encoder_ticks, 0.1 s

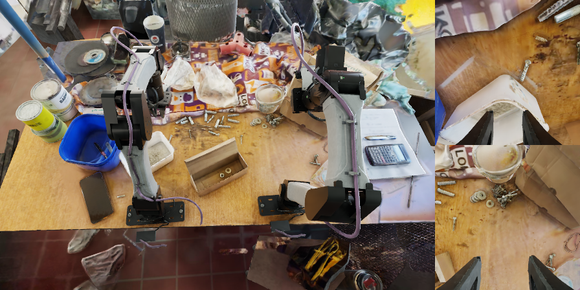R joints -9 66 79 -75 -4 -8, 250 -257 275, 47 0 -88, 0 -100 1, 37. L joints -5 117 102 -86 -3 5, 345 211 127, -19 6 -98, -17 -99 -3, 23. Camera -179 25 874, 45 -3 -89, -7 -100 0
1942,2801,2944,1195,2002,1955,37,1993,3380,3205,1072,2016,2101,23

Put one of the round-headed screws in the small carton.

1942,2801,2944,1195,2002,1955,38,1936,3470,3212,1069,2013,2114,24
